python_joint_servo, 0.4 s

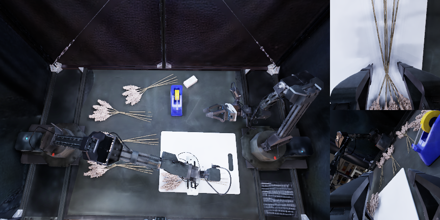R joints -69 18 72 -68 -91 55, 135 -196 121, 0 100 0, 58 0 -81, 54. L joints -12 54 -45 1 64 -13, -135 -140 20, -5 -28 -96, -100 1 5, 38. Camera -168 -18 971, 34 1 -94, 2 -100 0
right.servo_j([-1.204, 0.311, 1.253, -1.185, -1.585, 0.965])
right.gripper.move(0.054)
left.servo_j([-0.201, 0.942, -0.790, 0.012, 1.124, -0.234])
left.gripper.move(0.038)

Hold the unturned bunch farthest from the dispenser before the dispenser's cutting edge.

right.servo_j([-1.202, 0.309, 1.255, -1.190, -1.583, 0.950])
right.gripper.move(0.055)
left.servo_j([-0.201, 0.936, -0.787, 0.013, 1.123, -0.234])
